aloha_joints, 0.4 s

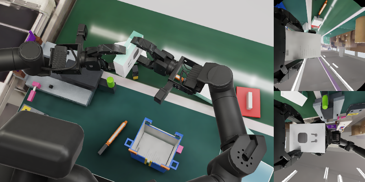R joints -61 -47 69 -72 36 -54 -18, 503 -29 294, 19 98 -4, 0 4 100, 98. L joints 118 129 96 -107 152 15 -15, 459 -56 297, 33 -94 4, 0 4 100, 108. Camera 51 -217 1200, 32 11 -94, 34 -94 0
[2.057, 2.245, 1.667, -1.869, 2.646, 0.256, -0.266, 1.00, -1.058, -0.828, 1.201, -1.261, 0.627, -0.937, -0.310, 0.90]

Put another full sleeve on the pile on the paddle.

[2.057, 2.245, 1.667, -1.869, 2.649, 0.256, -0.261, 0.90, -1.058, -0.828, 1.201, -1.261, 0.627, -0.937, -0.310, 0.86]
